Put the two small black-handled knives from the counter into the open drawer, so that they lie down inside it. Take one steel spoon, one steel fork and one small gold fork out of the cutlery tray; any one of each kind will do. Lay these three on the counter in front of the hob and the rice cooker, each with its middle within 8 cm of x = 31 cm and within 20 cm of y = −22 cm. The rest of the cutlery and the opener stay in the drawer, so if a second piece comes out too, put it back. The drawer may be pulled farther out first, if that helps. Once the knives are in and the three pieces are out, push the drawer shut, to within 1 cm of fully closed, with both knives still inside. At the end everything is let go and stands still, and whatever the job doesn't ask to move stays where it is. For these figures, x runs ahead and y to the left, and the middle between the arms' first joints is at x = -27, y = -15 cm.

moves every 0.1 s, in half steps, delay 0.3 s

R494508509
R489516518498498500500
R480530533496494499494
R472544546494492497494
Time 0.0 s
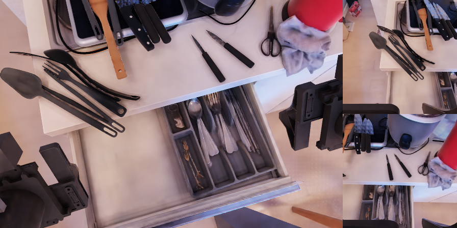C575 R553604283480566572596499528073 L452604255479569570596500528074

R465552555492490497492
R460548556494488497500
R460542558498488500493
R460540558498488500500
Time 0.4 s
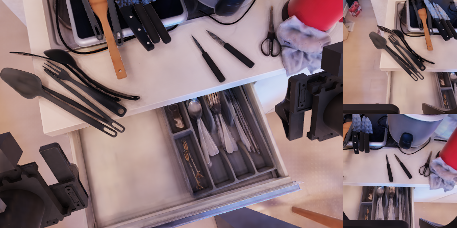C575 R551608287480568571596499528065 L452604255479569570596500528074

R460540558498488500493
R458542558498488500500
R459546556496486497493
R459548554496486497500
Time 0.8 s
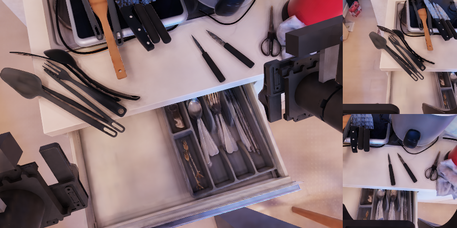C575 R547616295478571567595499532058 L452604255479569570596500528074

R459548554496486497493
R459550552496486499500
R459550552494486499493
R459552552494486499500
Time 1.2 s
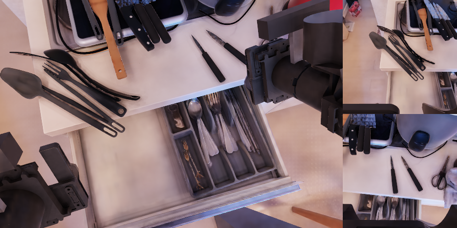C575 R542621303476572565594499535050 L452604255479569570596500528074

R459552552494486497494
R460556548494486497500
R460558546492486497493
R462560547492486497500
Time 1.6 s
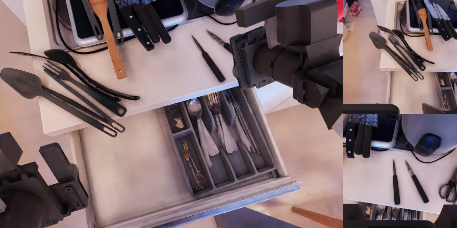C575 R537629313474574562592499540040 L452604255479569570596500528074

R465562543492488497494
R472562534492490497500
R479552519492490497500
R482548513492492497500
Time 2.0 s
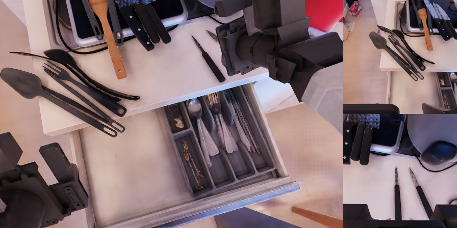C575 R531635322471575560590499544032 L452604255479569570596500528074

R484544514494494499500
R484544514494494499500
R487546508494494499500
R489540504494496497500
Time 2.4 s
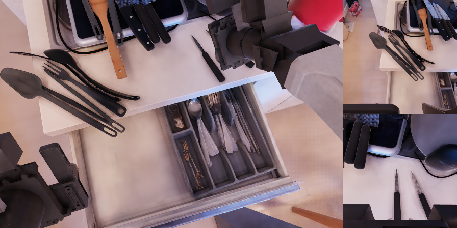C575 R529640327471576559589499546028 L452604255479569570596500528074

R489536504496496497500
R489534508
R488536510
R488540510496496497500
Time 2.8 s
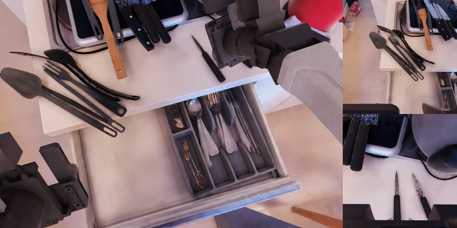C575 R528643328470576558589499546028 L452604255479569570596500528074

R491538507494496497500
R492532501494496497500
R494528497496496497500
R495526495494496497500
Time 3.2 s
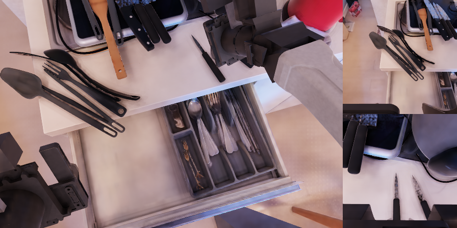C575 R527645330470576558589499546028 L452604255479569570596500528074

R495526495494496497500
R495526495494496497500
R495526493494496499500
R497520491
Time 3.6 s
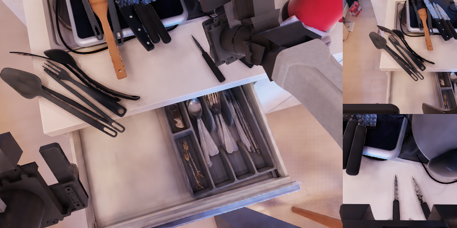C575 R527645331470576558589499546028 L452604255479569570596500528074

R499512494
R499506496
R501504496
R501504496
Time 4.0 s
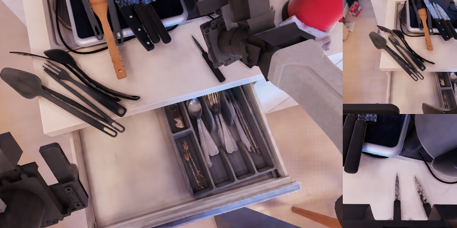C575 R526648331470577556588499548028 L452604255479569570596500528074

R501504496
R503504496
R503504496
R503504496
R503504496
R503504496
R503504496
R503504496
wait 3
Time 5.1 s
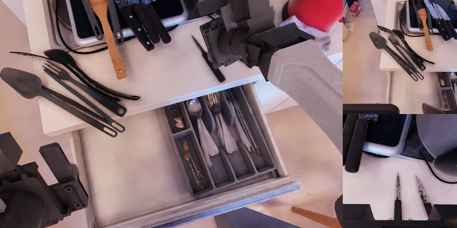C575 R526648331469577556588500548028 L452604255479569570596500528074

hold
R500504500
R498510500498500498500
R498512498
R496514499
R496518499498500498500
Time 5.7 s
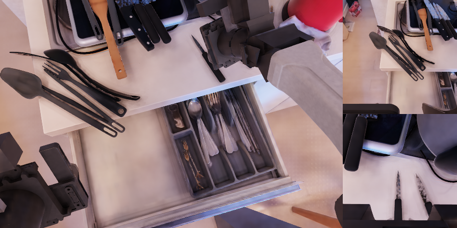C575 R527649330470578555588500548028 L452604255479569570596500528074

R496520499
R496522499496500497500
R498520500
R498520500
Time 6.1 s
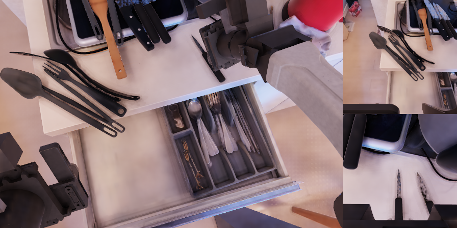C575 R526650330470578555588500548028 L452604255479569570596500528074

R498516500498500498500
R498516502
R498518502498500498500
R498518502
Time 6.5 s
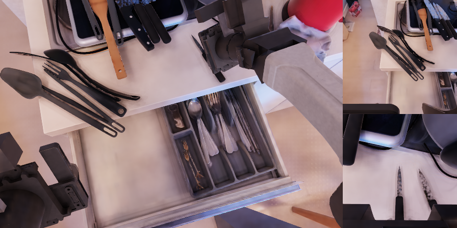C575 R527654329470580553587501549028 L452604255479569570596500528074

R498518502498500498500
R498518502
R498518502498500498500
R498518502
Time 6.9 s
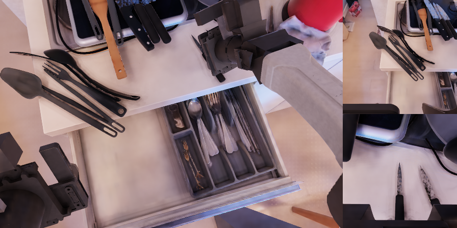C575 R527656328471581551587501549028 L452604255479569570596500528074

R498518502498500498500
R500500500500500500500
hold
hold
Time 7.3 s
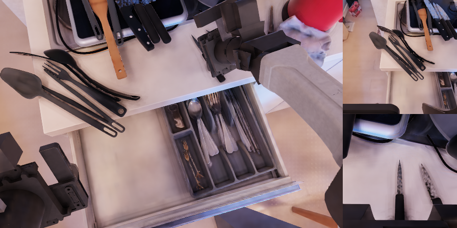C575 R527658328471582550587501548028 L452604255479569570596500528074

hold
R500500500500500500472
R500500500500500500472
R500500500500500500484
R500500500500500500486
R500500500500500500486
R500500500500500500486
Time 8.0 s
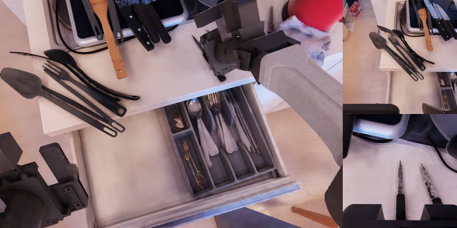C575 R527658328471582550587501549015 L452604255479569570596500528074

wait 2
R500488500
R500476500
R498460489
R495444479
R489444458
R483444441
R479448432506502501490
R475452439510504504490
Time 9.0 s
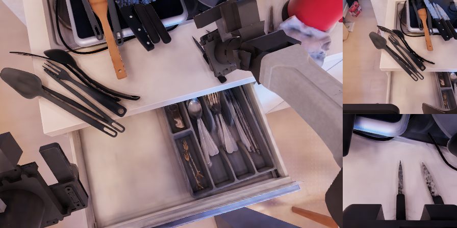C575 R527657326472583548587501549015 L452604255479569570596500528074

R475454451515506505490
R478456460517508505490
R477454464519510505490
R475454466519510507490
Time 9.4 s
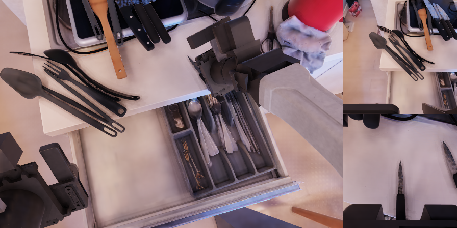C575 R524656312471586543586503551015 L452604255479569570596500528074

R475454464519510507490
R476456462519510507490
R474458461519510507490
R474460461519508507490
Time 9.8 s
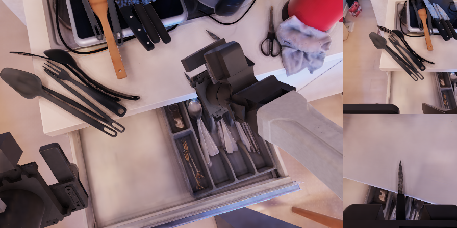C575 R522656299472586543586502551015 L452604255479569570596500528074

R472464463519510509490
R469468465517510509490
R467474466517510509490
R462480470517510509490
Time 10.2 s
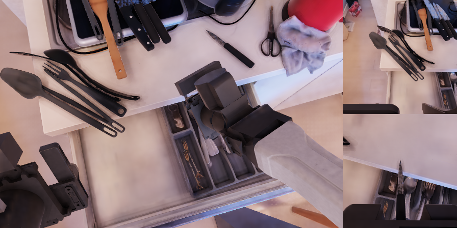C575 R519656289473586544586501551015 L452604255479569570596500528074

R460490471517510509490
R455496477517512509490
R452502482517512509490
R449504488516512511490
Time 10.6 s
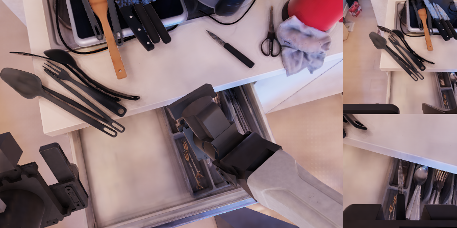C575 R515658278473585544586500551015 L452604255479569570596500528074

R448516494515512510490
R450528494513512508490
R451538490511512506490
R451538488511510506490
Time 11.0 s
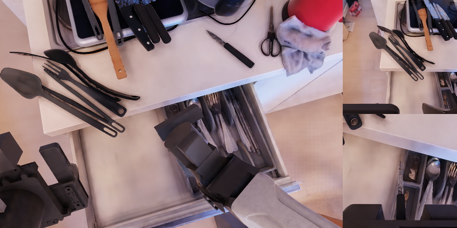C575 R508662269473584547586500551015 L452604255479569570596500528074

R449538492511510508490
R448538494511512510490
R452542498511512510490
R453542501511510510490
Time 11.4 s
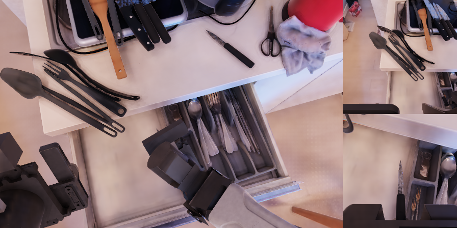C575 R502670264474584548586498551015 L452604255479569570596500528074

R458542507513510510490
R463536514513510510490
R467526519512508512490
R468516523512508512490
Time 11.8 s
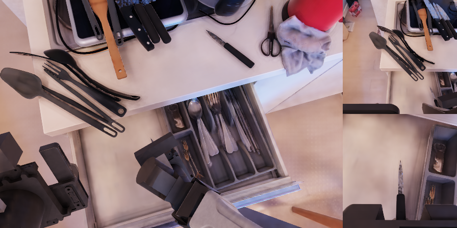C575 R498681259475584548587498550015 L452604255479569570596500528074

R468510523512506512490
R470506522510506512490
R472504520511506510490
R474502520509506509490
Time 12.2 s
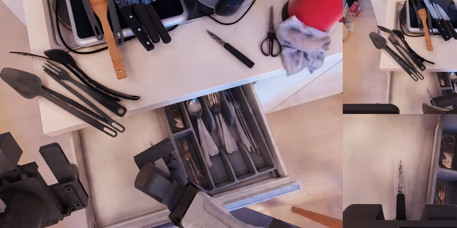C575 R496688258475584549587497548015 L452604255479569570596500528074

R474502520509504509490
R474502520509504509490
R474498520509504509490
R474492520509504509490
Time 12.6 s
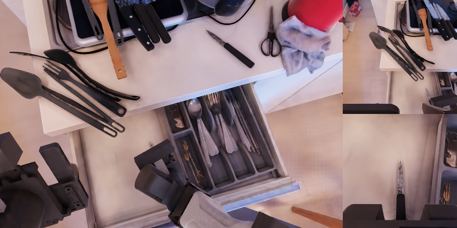C575 R496691258475583549588498548015 L452604255479569570596500528074

R476488520509504509490
R479488519509504508514
R479488519507504507500
R481488517507504507514
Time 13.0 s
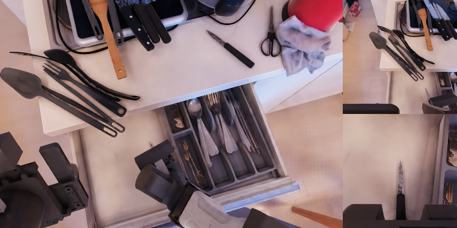C575 R496693258475583550588498548015 L452604255479569570596500528074

R484490514505504505500
R493494507
hold
hold
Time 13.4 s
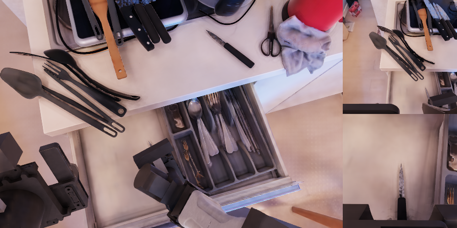C575 R494692260473581552588499547030 L452604255479569570596500528074

hold
hold
R502490498
R504478499
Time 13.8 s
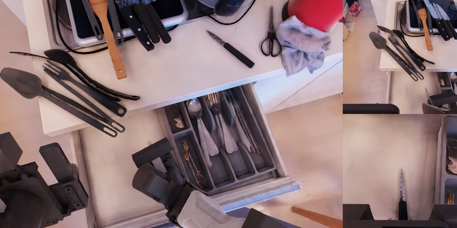C575 R493692261473580553589499546029 L452604255479569570596500528074

R508448499
R510418502
R521408507498502502500
R537416512497504504500
R563454510491506503491
R586486506484508499491
R590502505482508499492
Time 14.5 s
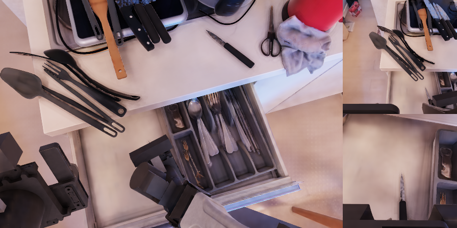C575 R492681262471579555589501545029 L452604255479569570596500528074

R581498503484506501500
R560502504487502506492
R542508503489500508500
R522506502492498509500
